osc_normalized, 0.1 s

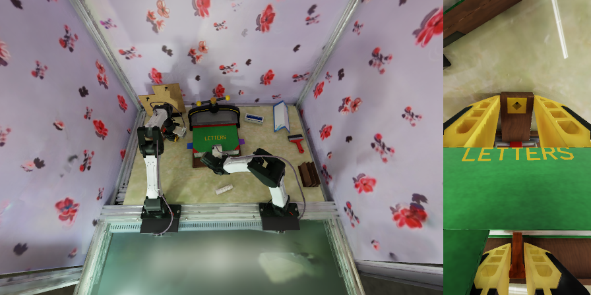R 301 16 32, 69 5 -72, 8 -100 1, 17. L 467 279 16, -8 -17 -98, -92 38 1, 46. Camera -167 -2 963, 50 -1 -86, -2 -100 0

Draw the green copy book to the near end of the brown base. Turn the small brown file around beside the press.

[-0.063, -0.006, 0.002, 0.000, -0.005, 0.001, 1.00, 0.000, -0.004, 0.000, 0.000, 0.000, 0.000, 0.97]
